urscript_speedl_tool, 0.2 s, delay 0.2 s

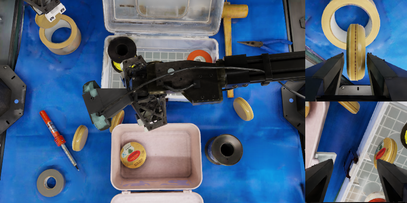R -30 625 137, -19 98 5, -35 -12 93, 49. L -262 622 368, -1 100 -1, 70 0 -72, 21. Camera 794, 0 98 21, 100 0 0

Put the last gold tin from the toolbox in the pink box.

speedl(in_tool([-0.023, 0.136, 0.083, 0.07, -0.17, 0.43]), a=5) # right
rq_move(60) # right
speedl(in_tool([0.000, 0.000, 0.000, 0.00, 0.00, 0.00]), a=5) # left
rq_move(255) # left
